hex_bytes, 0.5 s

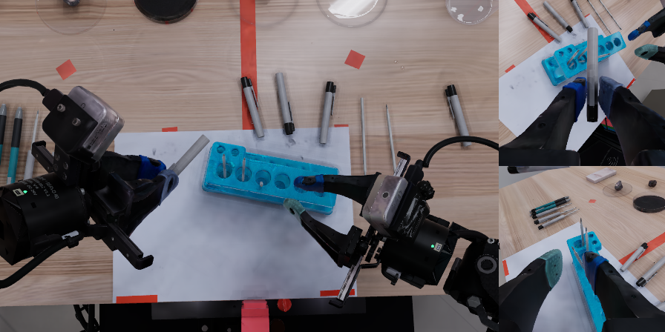R 49 562 48, -88 22 42, 46 18 87, 18. L -74 513 60, 69 65 32, 67 -42 -61, 9. Camera 698, 0 99 13, 100 0 0

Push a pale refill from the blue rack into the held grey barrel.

6F38308128CF7C1564D12800800800800800800FFF
